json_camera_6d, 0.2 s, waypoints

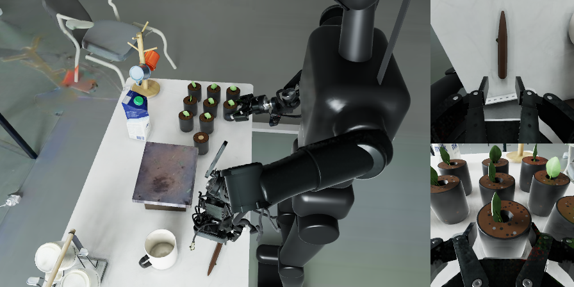R 58 -140 1516, -88 11 46, 26 -71 66, 72. L 11 288 1084, 0 67 74, -94 -25 22, 43. Camera 1057, 0 -68 -73
{"right": {"position": [0.058, -0.140, 1.516], "rotation": [-0.402, -0.697, -0.593, 0.256, -0.708, 0.658], "gripper": 0.072}, "left": {"position": [0.011, 0.288, 1.084], "rotation": [-0.337, 0.695, -0.635, -0.941, -0.252, 0.225], "gripper": 0.043}}

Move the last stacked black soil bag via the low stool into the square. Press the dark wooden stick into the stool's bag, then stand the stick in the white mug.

{"right": {"position": [0.100, -0.151, 1.481], "rotation": [-0.403, -0.696, -0.595, 0.259, -0.710, 0.655], "gripper": 0.071}, "left": {"position": [0.011, 0.288, 1.084], "rotation": [-0.335, 0.695, -0.636, -0.942, -0.252, 0.221], "gripper": 0.044}}
